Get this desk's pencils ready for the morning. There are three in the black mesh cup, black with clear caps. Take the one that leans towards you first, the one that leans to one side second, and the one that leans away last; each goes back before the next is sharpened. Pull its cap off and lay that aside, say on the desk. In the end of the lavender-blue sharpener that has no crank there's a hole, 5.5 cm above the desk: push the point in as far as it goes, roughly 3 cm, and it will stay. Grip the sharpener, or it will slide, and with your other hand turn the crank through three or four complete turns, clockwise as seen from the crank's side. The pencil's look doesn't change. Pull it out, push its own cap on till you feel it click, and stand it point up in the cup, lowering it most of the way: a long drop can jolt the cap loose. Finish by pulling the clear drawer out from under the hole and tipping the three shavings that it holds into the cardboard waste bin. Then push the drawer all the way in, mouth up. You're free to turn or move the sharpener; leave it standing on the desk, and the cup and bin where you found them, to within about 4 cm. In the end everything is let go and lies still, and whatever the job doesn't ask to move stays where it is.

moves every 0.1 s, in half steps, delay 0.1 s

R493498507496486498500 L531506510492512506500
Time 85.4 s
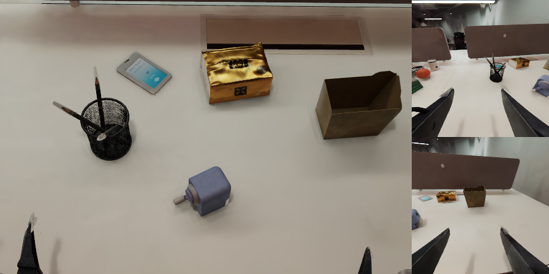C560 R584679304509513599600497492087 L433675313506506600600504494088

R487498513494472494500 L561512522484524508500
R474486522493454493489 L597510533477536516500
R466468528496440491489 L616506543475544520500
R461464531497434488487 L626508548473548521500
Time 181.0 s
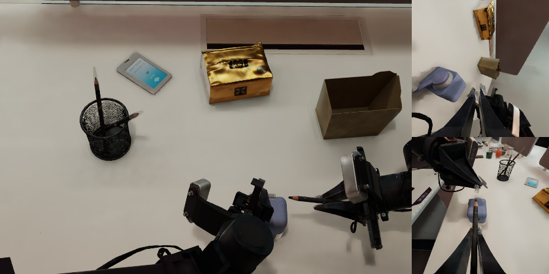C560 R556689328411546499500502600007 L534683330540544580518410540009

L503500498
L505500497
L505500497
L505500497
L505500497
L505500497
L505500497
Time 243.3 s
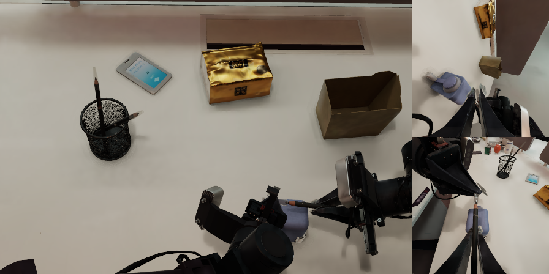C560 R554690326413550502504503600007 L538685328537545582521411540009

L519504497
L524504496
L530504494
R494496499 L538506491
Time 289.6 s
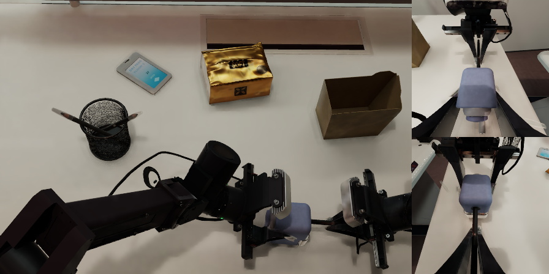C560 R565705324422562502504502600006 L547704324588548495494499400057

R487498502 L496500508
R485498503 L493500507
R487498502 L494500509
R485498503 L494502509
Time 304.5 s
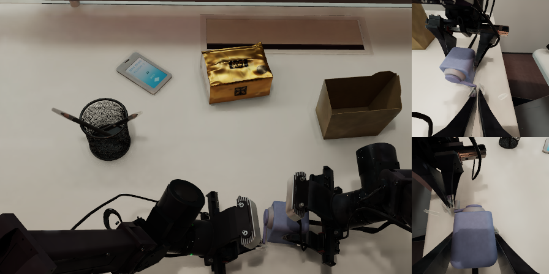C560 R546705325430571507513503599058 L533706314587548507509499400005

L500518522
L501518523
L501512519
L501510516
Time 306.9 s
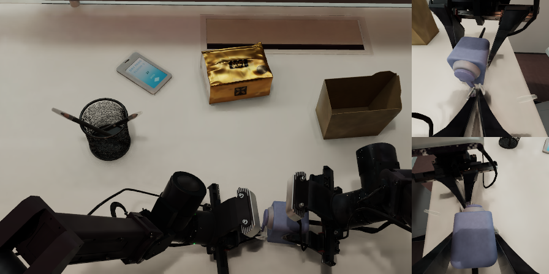C560 R546705325430571507513503599058 L535712323587548509510499401005

L501502569
L503486551
L501472540
L501452519
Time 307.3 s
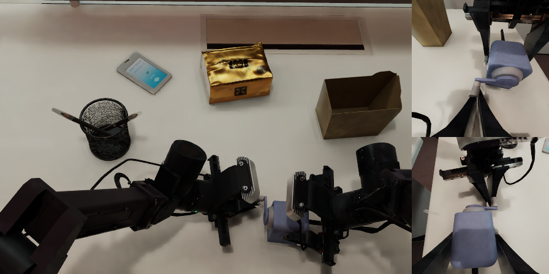C560 R546705326430571507513503599058 L535710336587548510512500401005

L502440506
L499430488
L500418478
L499434455
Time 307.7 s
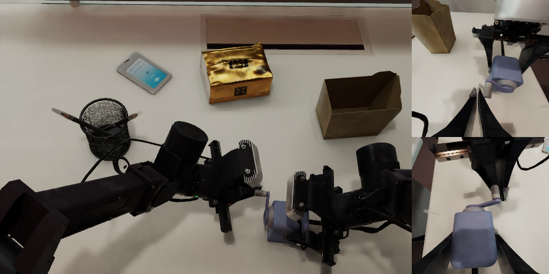C560 R546705326430571508513503599057 L535700338587549509511499401005

L497454435
L495482421
L497494420
L498496453
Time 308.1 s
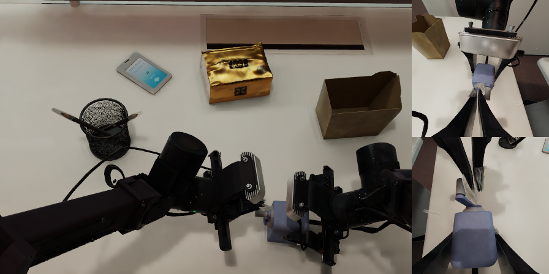C560 R546705326430571508513503599057 L534693325587549508509499400005

L498510461
L495526457
L499544460
L502544482
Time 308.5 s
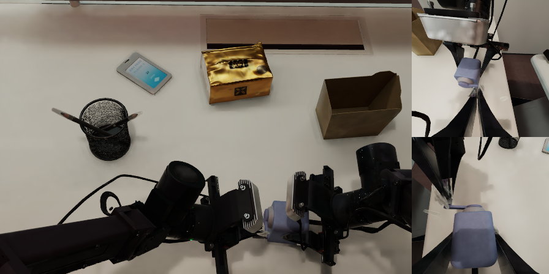C560 R546705326430571507513503599057 L533698316587549507509499400005

L502540499
L500528500
L501520504
L502518511
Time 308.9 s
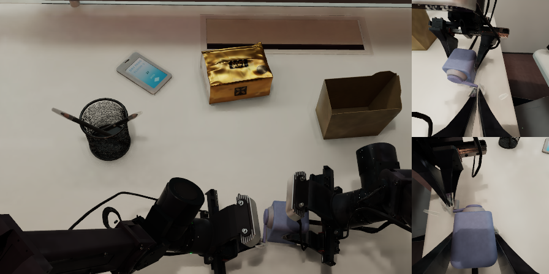C560 R546705326430571507513503599057 L533704314587548508510499400005

L501522512
L500518510
L501512509
L503512508
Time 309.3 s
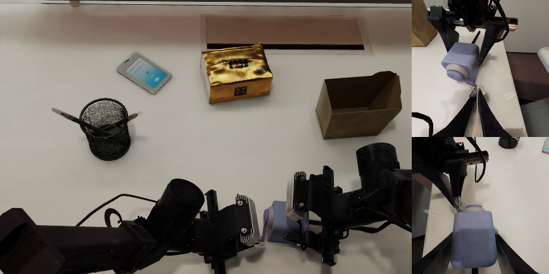C560 R546705326430571507513503599057 L533708316587549509511499401005

L503512508
L502512506
L501506504
hold
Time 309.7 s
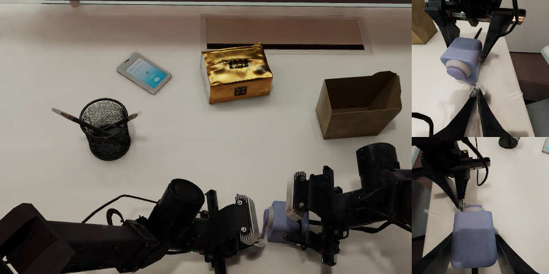C560 R546705326430571507513503599057 L533711317587549509511499401005

hold
hold
hold
hold
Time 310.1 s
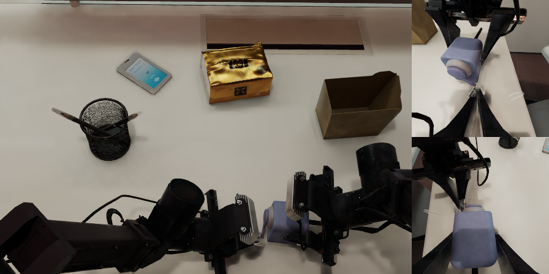C560 R546705326430571507513503599057 L533711317587549509511499401005

L502506528
L504514555
L503514573
L500512572
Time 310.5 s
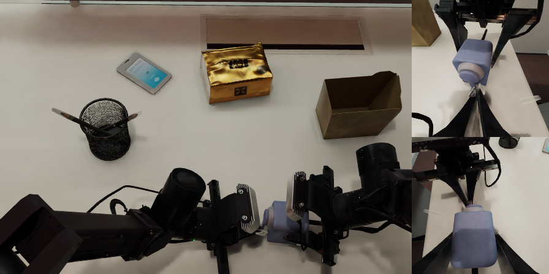C560 R546705326430571507513503599057 L535711325588547509511500401005

L503496558
L500484550
L499466534
L500452514
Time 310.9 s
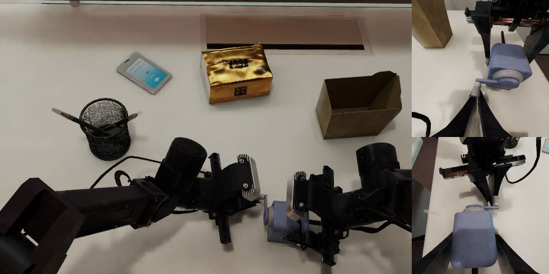C560 R546705326430571507513503599057 L535709337587548510511500401005

L499440498
L499424491
L499428469
L497440446
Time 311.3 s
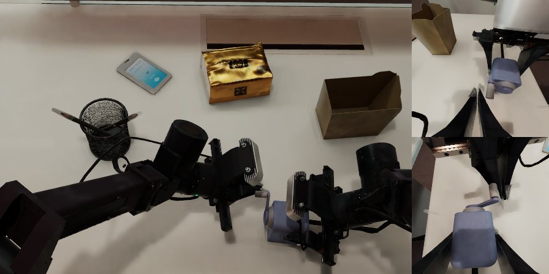C560 R546705326430571507513503599057 L535699338587548509511499401005

L496466426
L494486420
L496496452
L497504456
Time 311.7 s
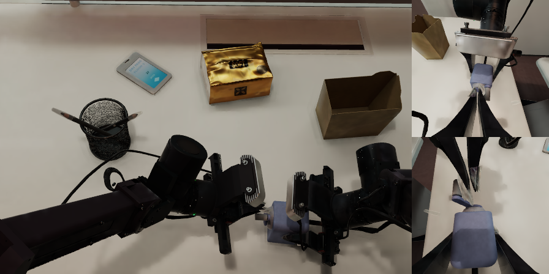C560 R546705326430571507513503599057 L534693325587548507509499400005

L494514448
L497538446
L500554461
L498568494
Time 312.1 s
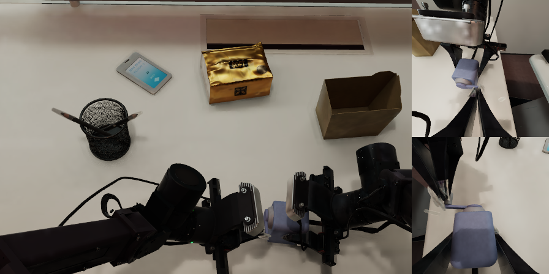C560 R546705325430571507513503599057 L534698315587548507509499400005

L501576509
L501546512
L501528526
L502520539
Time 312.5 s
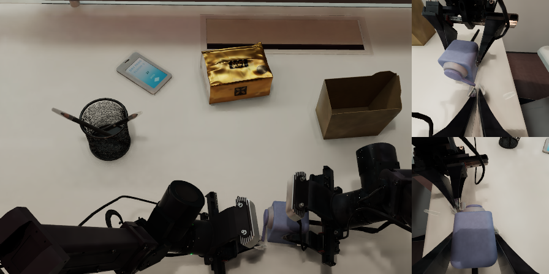C560 R546705325430571507513503599057 L534709316587549508510499400005

L501526540
L498516523
L503504515
L503500519
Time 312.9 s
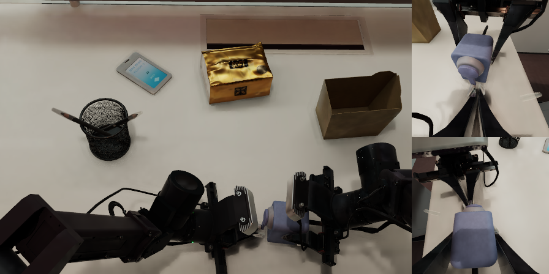C560 R546705325430571507513503599057 L534713322587548509511499401005

L501502523
L500504517
L499504513
L498504511
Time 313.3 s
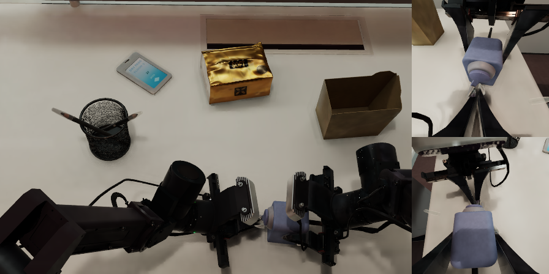C560 R546705325430571507513503599057 L535712326587548509511500401005

L499506513
L499506513
L499504506
L498504501
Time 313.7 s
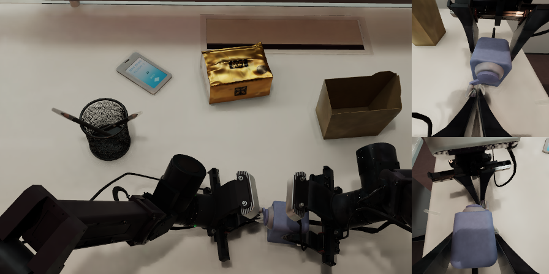C560 R546705326430571507513503599057 L535712329587548509511500401005

L499504498
L499504498
L499504498
L499504498
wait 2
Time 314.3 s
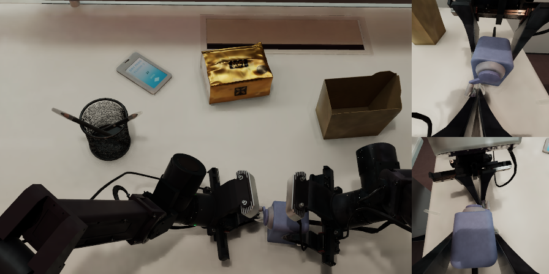C560 R546705326430571507513503599057 L535713329587548509511499401005

hold
hold
R500500500499500498520 L492500498
R500500500499500498520 L486502497
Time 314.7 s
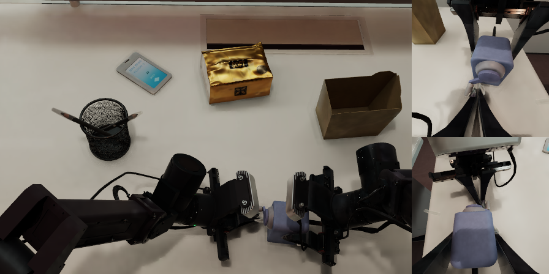C560 R546705325430571507513503599059 L534713329587548509511499401005

R514494500499498503514 L471498496
R529490500501498504500 L462486497
R538486499501496509500 L471474471503492493508
R538484496500494510500 L485474442504484492508
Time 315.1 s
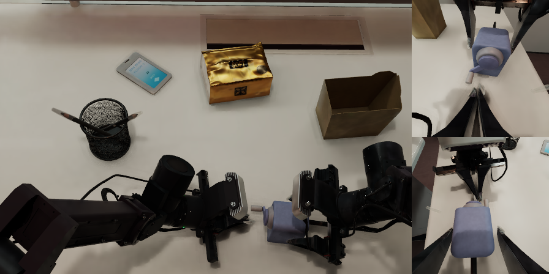C560 R549703326429570507512502599076 L529713328586549509512498401006

R535484495500492510500 L497476432504478492505
R534484494499492513491 L501472437505474489510
R533484492500492514491 L497472442505472489509
R533486492499492513495 L498474443503474491505
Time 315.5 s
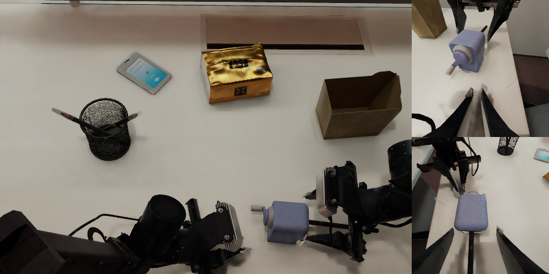C560 R556701326424565505509502600070 L527711314586547520523500403018

R522490493498494508500 L501478466503480493500
R512492492500494507483 L499482474503482493510
R510492493500496507483 L495484475503482493510
R508494494500496507490 L497486471501484494506
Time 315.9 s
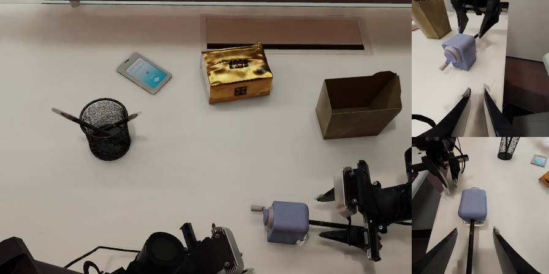C560 R560699326421561503505502600056 L526709305585544530533501406027

R509496496499498506500 L498484479501486494500
R505496497 L498486487501488494500
R505494497 L499488488501490494500
R505494497498500504500 L499488488501490494500
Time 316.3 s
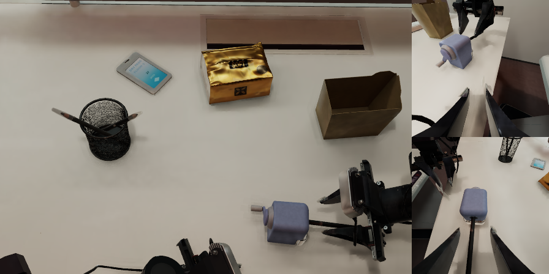C560 R561699326419559502504501600051 L526708300583543534538500408030

R505496497496498505500 L498488489502492496500
R504498495496498505500 L498488489502492496500
R504496495 L498490489502492496500
R502496496 L499492496501492494500
